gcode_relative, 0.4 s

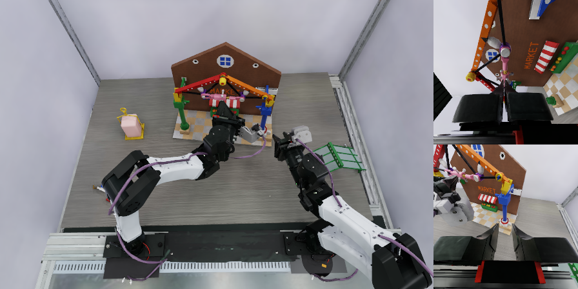R 312 -193 198, 97 25 0, 25 -97 1, 30. L 407 -5 250, 96 -26 3, 2 -2 -100, 0. Camera -162 7 966, 50 1 -87, -1 -100 -2

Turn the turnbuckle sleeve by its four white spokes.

T1 G91 G1 X0.0 Y0.0 Z0.0 A0.0 B0.0 C0.0 S29.9
T2 G91 G1 X-9.6 Y0.5 Z-0.7 A0.3 B0.3 C-0.5 S0.0
